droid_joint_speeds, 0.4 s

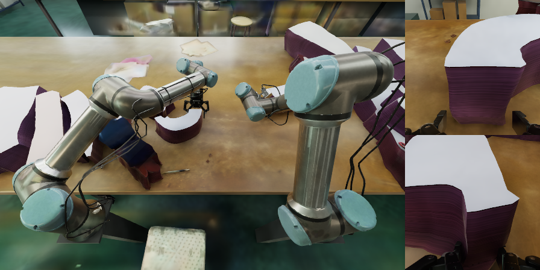R joints 102 -55 109 -147 -134 -96, 588 -403 25, 19 -67 -72, -96 -27 0, 48. L joints 50 -23 34 -60 -118 -27, 542 31 21, -74 2 -67, 3 100 -1, 88. Camera -112 -2 762, 58 0 -81, 0 -100 0

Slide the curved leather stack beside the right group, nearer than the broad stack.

[-0.09, 0.04, -0.10, 0.09, 0.00, 0.02, 0.91, -0.02, -0.07, 0.15, -0.08, -0.01, -0.01, 0.00]
